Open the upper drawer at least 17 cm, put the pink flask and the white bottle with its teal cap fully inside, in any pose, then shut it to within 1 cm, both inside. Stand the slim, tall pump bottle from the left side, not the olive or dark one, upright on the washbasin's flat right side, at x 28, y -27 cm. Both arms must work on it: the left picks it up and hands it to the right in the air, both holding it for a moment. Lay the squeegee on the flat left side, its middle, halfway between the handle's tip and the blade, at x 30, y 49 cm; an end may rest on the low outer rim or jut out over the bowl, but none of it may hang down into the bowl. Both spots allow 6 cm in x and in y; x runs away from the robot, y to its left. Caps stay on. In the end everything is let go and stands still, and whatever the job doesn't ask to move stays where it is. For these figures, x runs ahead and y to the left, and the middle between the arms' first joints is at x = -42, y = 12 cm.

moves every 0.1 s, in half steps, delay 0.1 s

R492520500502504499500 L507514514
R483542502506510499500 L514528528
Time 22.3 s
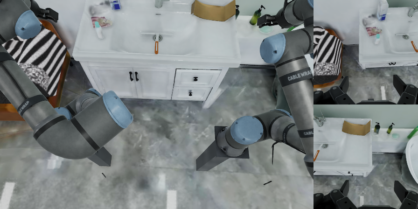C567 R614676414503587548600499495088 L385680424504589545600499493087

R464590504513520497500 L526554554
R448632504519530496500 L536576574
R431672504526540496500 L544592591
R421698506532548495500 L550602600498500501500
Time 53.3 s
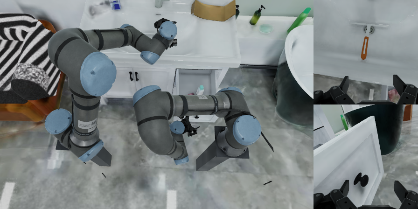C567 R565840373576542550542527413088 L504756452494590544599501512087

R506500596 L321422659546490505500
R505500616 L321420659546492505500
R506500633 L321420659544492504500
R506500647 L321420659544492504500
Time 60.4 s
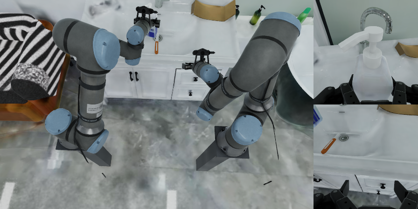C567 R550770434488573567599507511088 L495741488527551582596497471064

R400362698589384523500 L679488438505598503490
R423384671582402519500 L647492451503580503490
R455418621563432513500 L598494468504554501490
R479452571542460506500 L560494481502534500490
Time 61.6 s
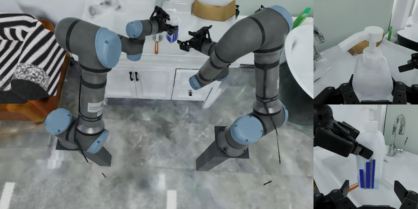C567 R534750464437538568574500567088 L523740478564550558567500426064

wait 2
R490506508
R482510516502500499500
R463522536
R448530555
R434538569505500497500
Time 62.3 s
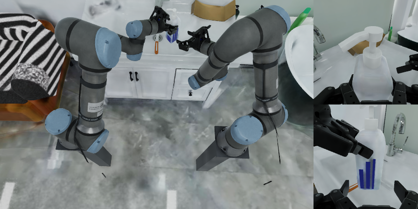C567 R532751466438537569574500567088 L523740478564550558567500426064

R428544578
R434540571
R443536560
R459524542
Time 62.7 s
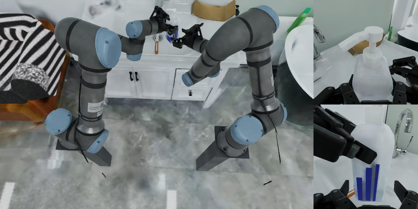C567 R525756474438537569574498567088 L523740478564550558567500426064

R473516527
R484508515500500498460
R490504506500500498460
R495502503500500500460
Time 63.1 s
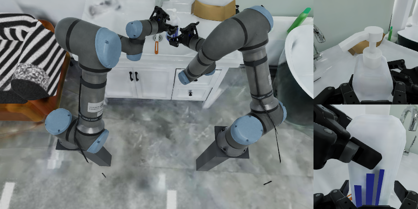C567 R521758478438537570574498567088 L523740478564550558567500426064

R496502501
R498502501500500500460
R498502500500500500460
R498500500500500500460
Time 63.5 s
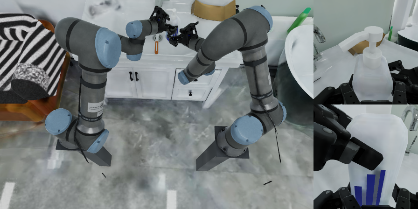C567 R521758478439537570574498567070 L523740478564550558567500426064

R500500500500500500460
hold
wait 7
L502498499500500500516
L502498499500500500516
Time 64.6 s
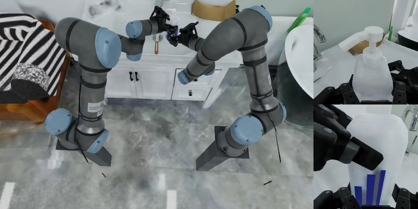C567 R521758478439537570574498567070 L523740478564550558567500426064

L502498499500500500516
L502498499500500500516
L502498499500500500516
hold
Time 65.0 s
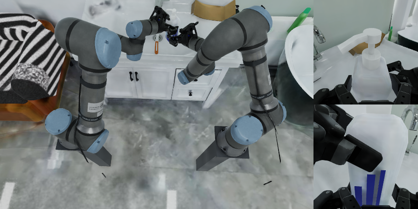C567 R521758478439537570574498567070 L523740478564550558567500426078

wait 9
L486490489
L473480477
R519500505500504500490 L440466451493496503477
R539500509500508500490 L409454431489490504477
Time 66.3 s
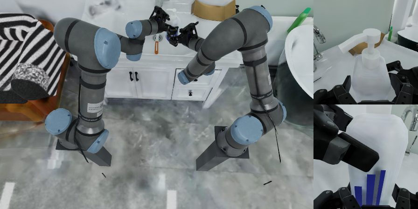C567 R521758478439537570574498567070 L522739476564550558567500426080

R584500518500514500490 L406494447466474514477
R623498527500520500490 L411536469447458524490
R664498537500528502490 L425578497429444532485
R692496541498532501490 L437606516419434538500
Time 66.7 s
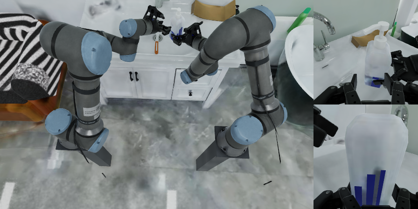C567 R529758480442537573578498563070 L512737471556560557574495433057

R711496546498536501490 L448618527414430541500
R721496546498536501490 L451624532412428543500
R727496548498538501490 L454638536410428542500
R729498548498538501490 L457648543410428542500
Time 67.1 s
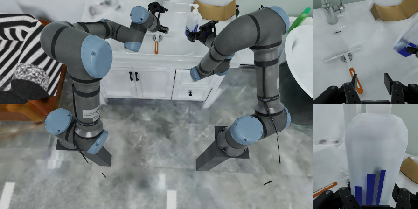C567 R553757486453537580586499551070 L505751474530585543591489459057

R723508547498536501490 L461652550421438537500
R717516547498534501490 L468652556433446533500
R685536542498528501490 L477650562451460523500
R654560536498522501490 L483646570465472516500
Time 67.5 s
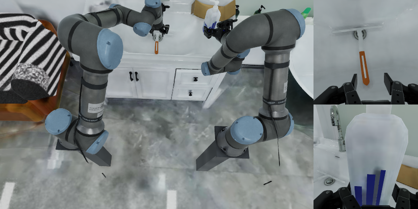C567 R580757492465537586593499538070 L501768480507598517599495488057

R612572529498516500490 L489630565479484509500
R581580523500510500490 L494614560488490505500
R554574517 L496580544493496504500
R536566513 L495554528
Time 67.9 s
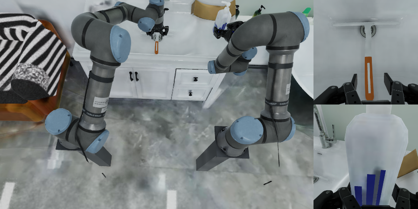C567 R596765495472538588595500530070 L500784488501600506600499497057

R523548507 L496532516
R513532505 L496518507
R505520503500500500518 L497510503
R502512500498500500518 L498508501
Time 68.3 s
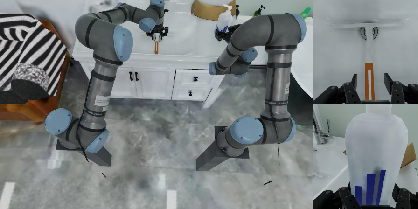C567 R599770497473537589596500529070 L500788490500600505600500497057

R500508500498500500518 L498506501
R500506500498500500518 L498504501
R500504500500500500518
R500504500500500500505
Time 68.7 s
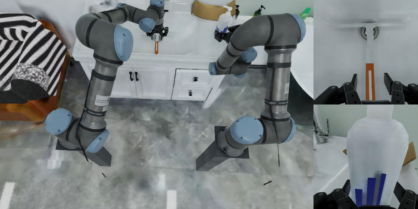C567 R599771497473537589596500529085 L500789491500600505600500497057

hold
hold
hold
hold
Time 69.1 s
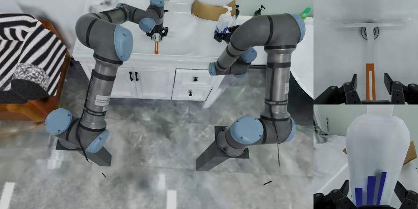C567 R599772497473537589596500529088 L499789491500600504600500497057

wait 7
R503494486 L500514498
R508490475 L502530499
R514476448 L503560497
R519462427 L503588495500502500500
R521444402 L501596494
R519430385 L501594494
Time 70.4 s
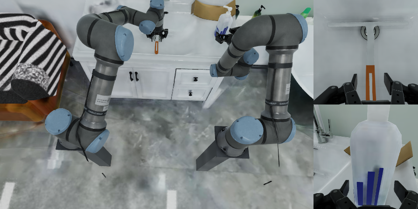C567 R601770492473537589596500529088 L500794491500600505600500497057

R514412372 L501570494
R508398362 L501548496
R504406378 L501530496500500500460
R500416395 L501518496500500500460
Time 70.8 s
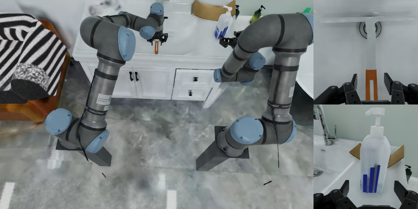C567 R603760477473537589596500529088 L500803490500600505600500497057

R499442428 L501512496500500500460
R498464456 L501510496
R498480475 L500508498500500500460
R498490489 L500506498500500500465
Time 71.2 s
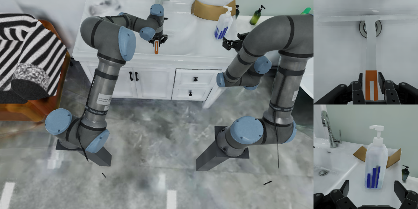C567 R603752467473537589596500529088 L500804490500600505600500497028

R499494496 L500502498500500500478
R499496498 L500502498500500500478
L500502498500500500478
hold
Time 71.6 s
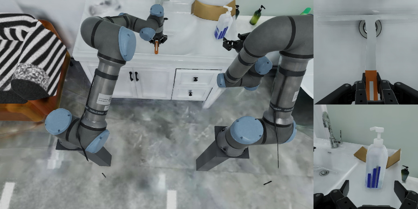C567 R603751466473537589596500529088 L500804490500600506600500497022

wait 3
L499480496504500501490
L500458492510500500490
L499412487525500500490
L500368484535500498490
L491332486548500497490
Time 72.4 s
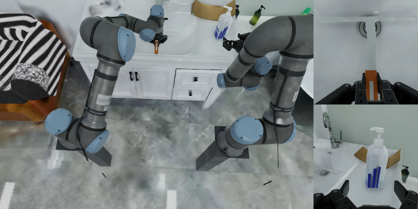C567 R603751466473537589596500529088 L500801489500600510600500497022

L481310485554500496490
L435324495551500500490
L391342507547500501490
L343384522536502504490
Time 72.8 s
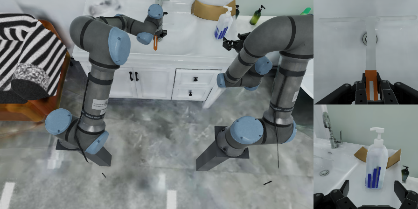C567 R603751466473537589596500529088 L497781488501596529600500497022

L304420538527502506490
L279448546519502509490
L266466549515502508490
L261476552512500509490
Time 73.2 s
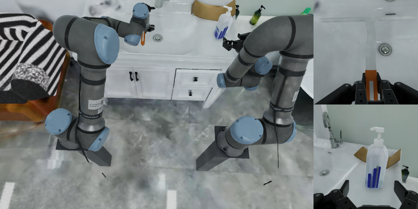C567 R603751466473537589596500529088 L476771491499591541600503496022

L260480552510500509490
L257482553510500509490
L257484553510502509490
L259488554508502508490
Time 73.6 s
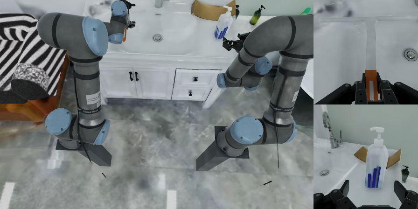C567 R603751466473537589596500529088 L448769497496589545600506496022

L260492552508502508490
L290514547508500508490
L318534539506500508490
L370558527505500505490
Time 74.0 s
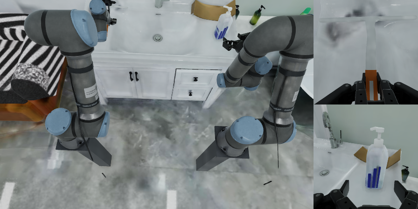C567 R603751466473537589596500529088 L420769504494588548599510495022

L413576519
L448574510
L472566506
L485546503
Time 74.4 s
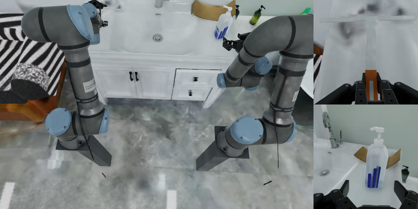C567 R603751466473537589596500529088 L408777506492587549599512496022

L491528502
L495514503500500500530
L496506501500500500530
L498500501500500500530
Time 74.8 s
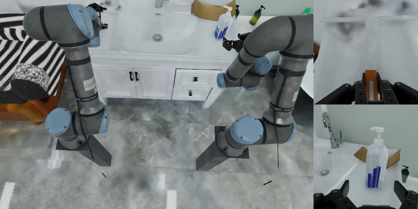C567 R603751466473537589596500529088 L407782506492587549599512495022

L498496501502500500530
L500494502502500500529
L500496502500500500514
hold
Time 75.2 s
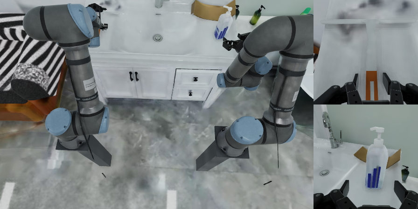C567 R603751466473537589596500529088 L406782507492586550599512496052

hold
hold
hold
L500496500
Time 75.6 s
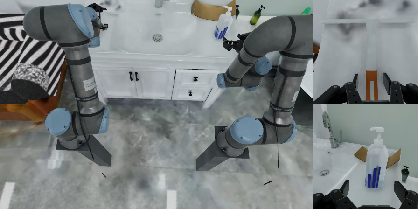C567 R603751466473537589596500529088 L406782507492587549599512495052

hold
hold
hold
hold
